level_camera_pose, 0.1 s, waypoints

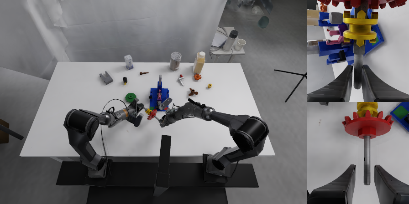R 65 827 393, -53 83 15, 63 27 73, 24. L -57 848 486, 62 48 62, -32 88 -36, 10. Camera 927, 1 85 52, 100 -2 0
R516707348447583515563527573024 L486712372562548562468588464010

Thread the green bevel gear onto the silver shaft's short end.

R513711350447583517563526573023 L485712371562548561468587464000
